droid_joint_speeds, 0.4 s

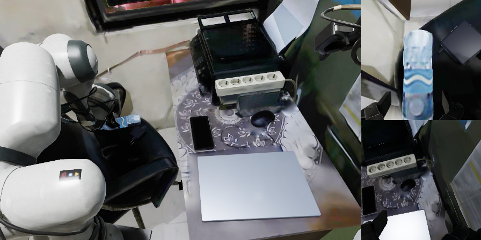R joints 8 -64 5 -162 -1 127 13, 351 -236 407, 50 1 -87, -1 -100 -2, 89. L joints 20 69 -1 -88 -57 166 144, 634 549 -182, 32 -11 -94, -90 -35 -27, 81. Camera -101 -4 712, 64 18 -75, 17 -98 -9

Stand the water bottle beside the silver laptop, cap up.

[0.00, 0.00, 0.00, 0.00, 0.00, 0.00, 0.00, 0.00, -0.03, 0.19, 0.02, 0.21, 0.06, -0.01, -0.09, 0.09]
